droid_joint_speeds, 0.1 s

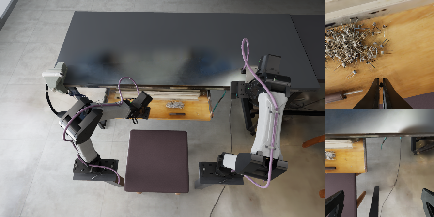R joints -12 75 90 -78 -5 -12, 275 -355 300, 46 -1 -89, 1 -100 2, 90. L joints -41 102 51 -15 -13 -24, 306 95 26, 44 -9 -89, -23 -97 -1, 4. Camera -160 -33 977, 46 2 -89, 3 -100 -1

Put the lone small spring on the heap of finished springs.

[0.00, 0.00, 0.00, 0.00, 0.00, 0.00, 0.00, 0.04, -0.08, -0.15, 0.15, -0.01, 0.01, 1.00]
